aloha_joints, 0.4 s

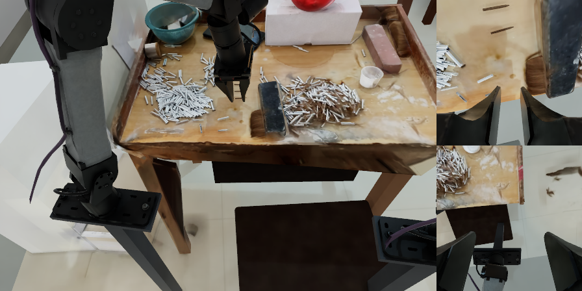R joints -11 85 111 -88 -5 -11, 273 -357 320, 48 -2 -88, 1 -100 2, 87. L joints -36 108 78 -46 0 -34, 288 75 63, 19 -14 -97, -6 -99 13, 24. Camera -241 2 558, 60 15 -79, 15 -99 -7
[-0.627, 1.881, 1.356, -0.810, 0.000, -0.589, 0.28, -0.192, 1.484, 1.937, -1.529, -0.079, -0.189, 1.00]

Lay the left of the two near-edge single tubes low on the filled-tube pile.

[-0.553, 1.674, 1.122, -0.801, -0.003, -0.713, 0.29, -0.192, 1.484, 1.937, -1.529, -0.079, -0.189, 1.00]
